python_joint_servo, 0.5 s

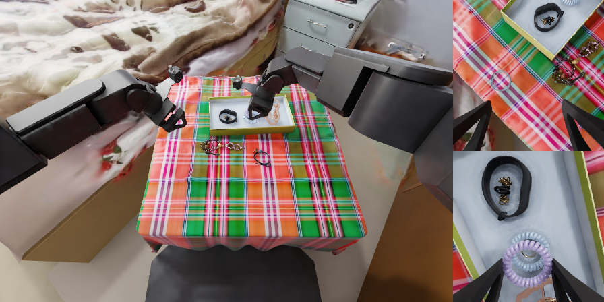R joints -63 6 82 -24 -46 50 40, 685 -70 39, 6 25 -97, 97 -26 0, 53. L joints 44 -41 -60 90 56 -4 -58, 594 175 123, 34 -32 -88, -70 -71 -1, 82. Torso joints 159. Base. Camera 217 25 570, 50 0 -86, 0 -100 0
right.servo_j([-1.108, 0.106, 1.426, -0.424, -0.801, 0.874, 0.701])
right.gripper.move(0.053)
left.servo_j([0.761, -0.722, -1.049, 1.569, 0.982, -0.071, -1.011])
left.gripper.move(0.082)
torso.move(0.159)
base.move(0.000, 0.000, 0.000)

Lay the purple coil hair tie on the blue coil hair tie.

right.servo_j([-1.108, 0.091, 1.434, -0.408, -0.792, 0.881, 0.694])
right.gripper.move(0.048)
